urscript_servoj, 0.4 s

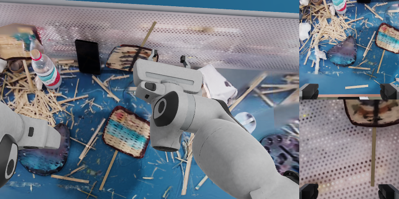R joints 26 17 1 -125 -144 129 39, 617 -57 255, 99 0 -11, 3 96 27, 77. L joints 0 -39 0 -159 0 120 45, 327 302 304, 1 -1 -100, 0 -100 1, 78. Camera 144 -29 1252, 32 2 -95, 6 -100 0
servoj([0.4575, 0.2958, 0.0180, -2.1848, -2.5215, 2.2524, 0.6857]) # right
rq_move(4) # right
servoj([-0.0087, -0.6875, 0.0013, -2.7796, -0.0042, 2.0995, 0.7845]) # left
rq_move(0) # left

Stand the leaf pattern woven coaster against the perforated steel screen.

servoj([0.4491, 0.2196, 0.0141, -2.2827, -2.5490, 2.2226, 0.7454]) # right
rq_move(0) # right
